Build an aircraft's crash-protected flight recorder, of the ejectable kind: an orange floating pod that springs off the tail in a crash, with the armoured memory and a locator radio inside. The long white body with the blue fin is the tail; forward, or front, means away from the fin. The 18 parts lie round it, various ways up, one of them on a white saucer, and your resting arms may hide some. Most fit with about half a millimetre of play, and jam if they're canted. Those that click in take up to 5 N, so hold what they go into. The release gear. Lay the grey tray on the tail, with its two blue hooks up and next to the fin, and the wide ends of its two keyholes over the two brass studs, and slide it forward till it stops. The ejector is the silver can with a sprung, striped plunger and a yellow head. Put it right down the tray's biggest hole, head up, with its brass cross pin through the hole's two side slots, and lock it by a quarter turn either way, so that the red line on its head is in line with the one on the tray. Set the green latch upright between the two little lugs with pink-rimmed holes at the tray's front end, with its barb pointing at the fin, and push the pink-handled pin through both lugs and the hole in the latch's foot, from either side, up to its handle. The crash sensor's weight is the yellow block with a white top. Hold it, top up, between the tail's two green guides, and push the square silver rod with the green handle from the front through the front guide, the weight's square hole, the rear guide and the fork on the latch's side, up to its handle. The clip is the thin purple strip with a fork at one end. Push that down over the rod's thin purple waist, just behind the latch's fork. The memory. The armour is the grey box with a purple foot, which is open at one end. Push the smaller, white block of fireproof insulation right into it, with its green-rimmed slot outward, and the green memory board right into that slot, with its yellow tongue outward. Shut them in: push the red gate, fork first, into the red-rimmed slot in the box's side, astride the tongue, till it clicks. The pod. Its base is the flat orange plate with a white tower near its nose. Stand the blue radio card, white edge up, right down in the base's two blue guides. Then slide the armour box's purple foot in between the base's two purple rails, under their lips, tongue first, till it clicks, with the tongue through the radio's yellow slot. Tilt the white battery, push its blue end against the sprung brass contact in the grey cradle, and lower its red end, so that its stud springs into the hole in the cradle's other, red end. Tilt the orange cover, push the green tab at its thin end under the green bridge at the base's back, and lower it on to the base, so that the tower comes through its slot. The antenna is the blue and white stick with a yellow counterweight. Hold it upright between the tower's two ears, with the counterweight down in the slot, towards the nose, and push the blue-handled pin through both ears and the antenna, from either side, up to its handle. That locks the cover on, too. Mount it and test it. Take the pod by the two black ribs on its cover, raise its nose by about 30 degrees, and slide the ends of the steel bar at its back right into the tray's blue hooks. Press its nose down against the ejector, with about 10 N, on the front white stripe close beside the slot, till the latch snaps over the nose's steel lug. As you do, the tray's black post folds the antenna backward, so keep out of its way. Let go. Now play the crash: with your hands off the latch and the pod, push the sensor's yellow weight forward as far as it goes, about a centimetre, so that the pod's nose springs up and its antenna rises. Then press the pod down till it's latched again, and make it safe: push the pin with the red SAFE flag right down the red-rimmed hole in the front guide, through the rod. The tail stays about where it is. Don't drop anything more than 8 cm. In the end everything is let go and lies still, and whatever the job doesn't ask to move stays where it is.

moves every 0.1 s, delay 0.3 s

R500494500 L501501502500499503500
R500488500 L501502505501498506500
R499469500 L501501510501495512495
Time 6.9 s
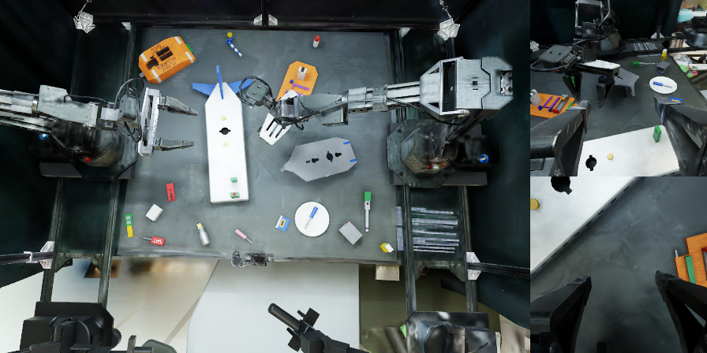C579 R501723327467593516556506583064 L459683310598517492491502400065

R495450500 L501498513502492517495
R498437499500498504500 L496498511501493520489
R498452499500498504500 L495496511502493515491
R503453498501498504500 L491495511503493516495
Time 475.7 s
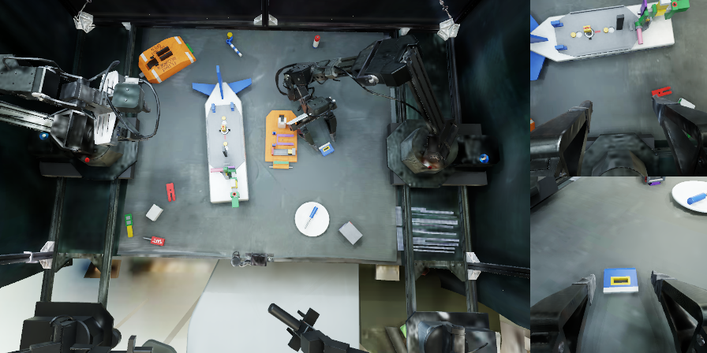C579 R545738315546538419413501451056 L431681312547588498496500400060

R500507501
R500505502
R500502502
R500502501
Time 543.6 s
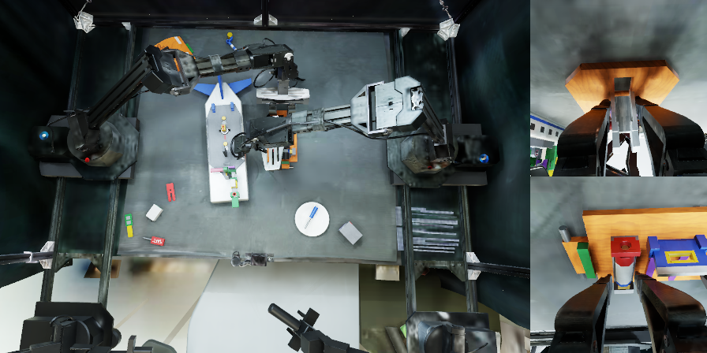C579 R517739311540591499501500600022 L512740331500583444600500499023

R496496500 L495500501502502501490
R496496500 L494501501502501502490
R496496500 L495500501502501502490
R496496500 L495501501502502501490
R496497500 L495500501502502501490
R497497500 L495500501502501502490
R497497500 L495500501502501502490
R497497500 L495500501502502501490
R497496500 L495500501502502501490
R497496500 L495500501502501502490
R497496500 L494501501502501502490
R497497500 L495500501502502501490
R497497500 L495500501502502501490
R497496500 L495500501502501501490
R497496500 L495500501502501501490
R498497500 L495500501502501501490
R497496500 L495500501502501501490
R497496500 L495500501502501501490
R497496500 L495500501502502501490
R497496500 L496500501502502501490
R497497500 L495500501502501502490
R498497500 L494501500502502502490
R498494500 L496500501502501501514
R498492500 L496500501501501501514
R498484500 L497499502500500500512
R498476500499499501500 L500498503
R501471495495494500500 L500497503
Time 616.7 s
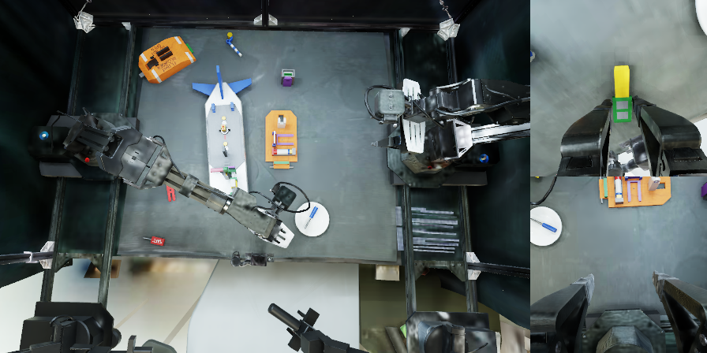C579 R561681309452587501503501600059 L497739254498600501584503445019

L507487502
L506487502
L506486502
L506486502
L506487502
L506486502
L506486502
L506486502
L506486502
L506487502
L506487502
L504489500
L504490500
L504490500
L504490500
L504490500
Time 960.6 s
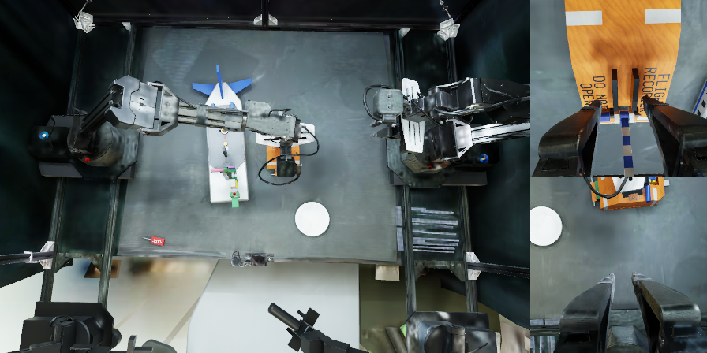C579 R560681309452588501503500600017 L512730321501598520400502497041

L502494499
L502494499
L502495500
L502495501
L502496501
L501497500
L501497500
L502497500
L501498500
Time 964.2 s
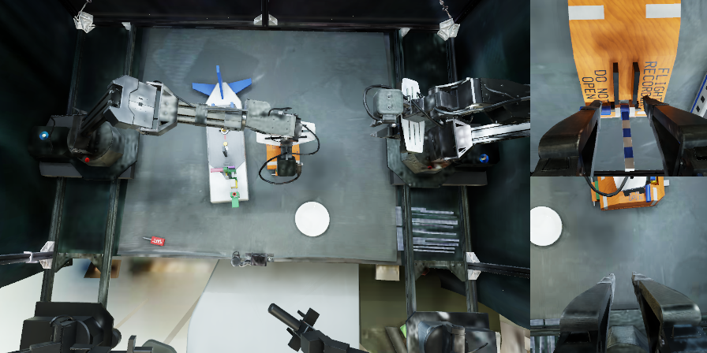C579 R560681309452588501503500600017 L512728322501598521400502497041

L499508497
L498506497
L499504497
L499504498
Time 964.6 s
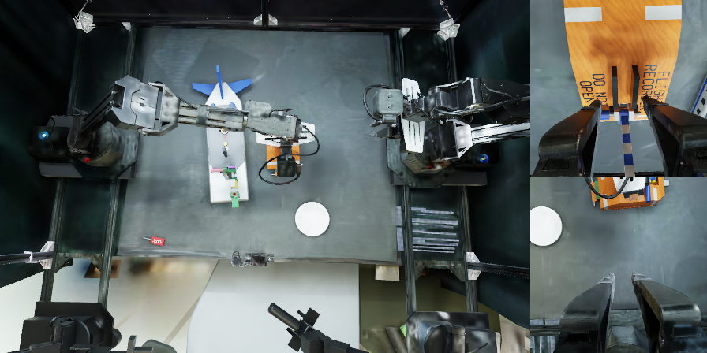C579 R560681309452588501503500600017 L512730322500598521400501497041

L499504497
L499504497
L499504497
L499504497
L499504497
L499504497
L499504497
L499504498
L499504498
L499504498
L499504498
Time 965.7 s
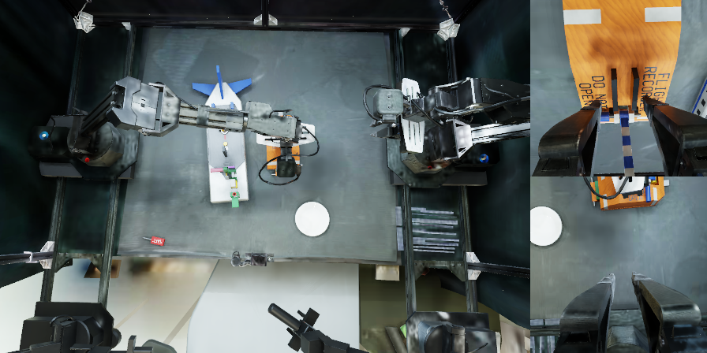C579 R560681309452588501503500600017 L512730321500598521400500498041

L499504498
L499504499
L499503499
L499504499
L498506499
L497508498499501501500
L497507498
L497505499
L497503500
L497503500
L497503500
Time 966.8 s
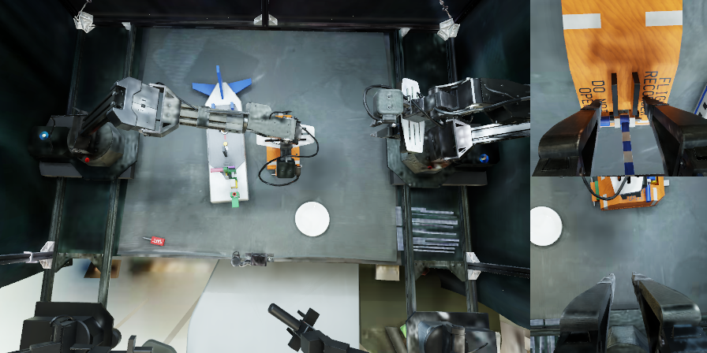C579 R560681309452588501503500600017 L512731321500598521400501498041

L497503500
L498502500
L498502499
L498502500
L498502500
L498502499
L498502500
L498502501
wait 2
L499501500500500500460
L499501501500499500460
L499501501500499500474
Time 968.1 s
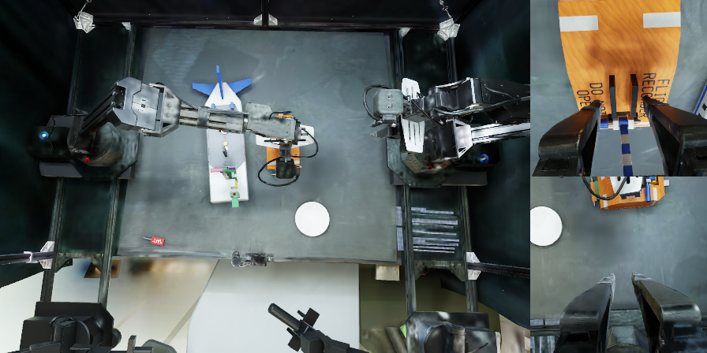C579 R560681309452588501503500600017 L511732321500598521400500498041

L500501500500499500476
L500501500500500501476
L499501500500500501477
hold
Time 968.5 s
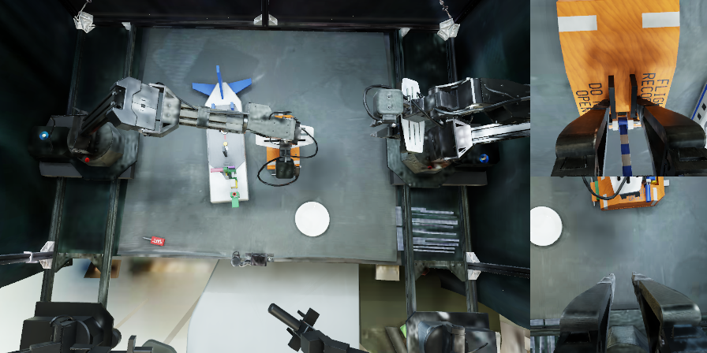C579 R560681309452588501503500600017 L511732321499598521400500499024

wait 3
L500498500
L500495500
L500483501500499500490
L501472501500498499490
L499462501498491498490
L498454501496484495490
L494453502494474495490
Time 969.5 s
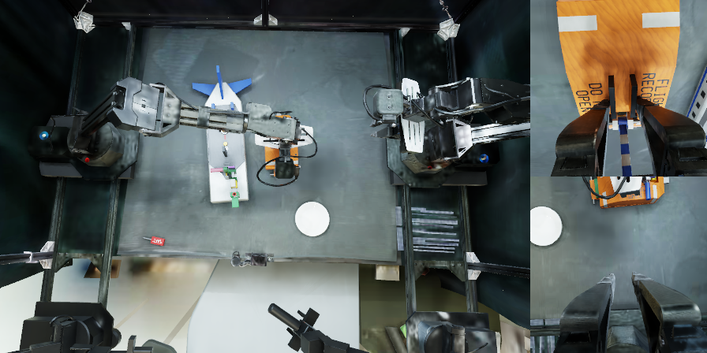C579 R560681309452588501503500600017 L509731321496598520400497497024

L491454505493467494490
L489457509492463495490
L488460510492462496490
L487462508493462498490
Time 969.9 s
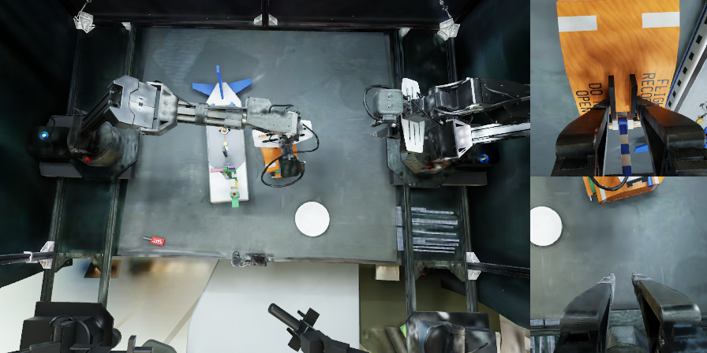C579 R560681309452588501503500600017 L506723318490598514403493476024

L486463506493463498490
L485464505493463499490
L484465505493463500490
L481470506493463503490
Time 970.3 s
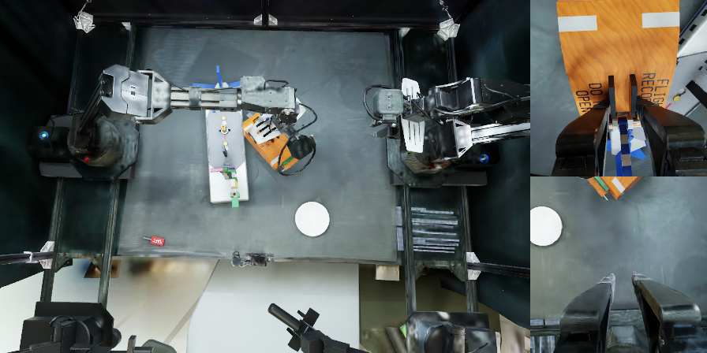C579 R560681309452588501503500600017 L500717320484599502421489439024

L481472506493463503490
L481474506493463504490
L481474505493463505490
L481476504493464506490
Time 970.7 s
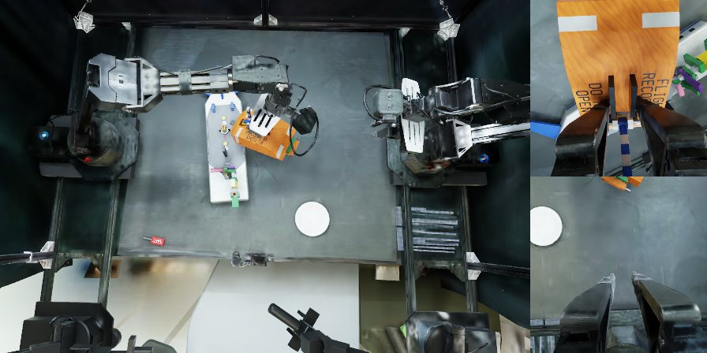C579 R560681309452588501503500600017 L494710320482597484463479410024

L481477504493464507490
L482478503493464508490
L482479503493464508490
L482481502493465509490
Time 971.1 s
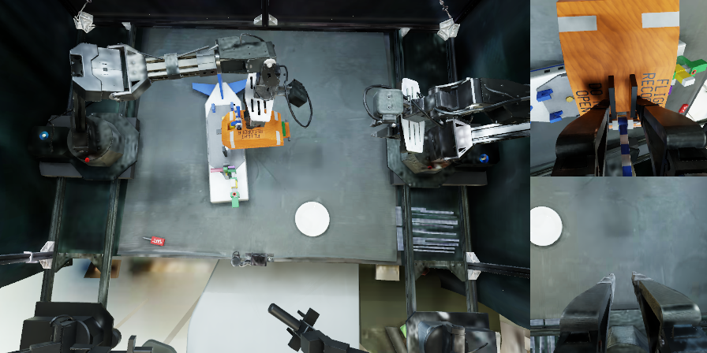C579 R560681309452588501503500600017 L487705321482593469510470405024

L483482502493465510490
L484484502492465511490
L484485502492465512490
L484486502492466513490
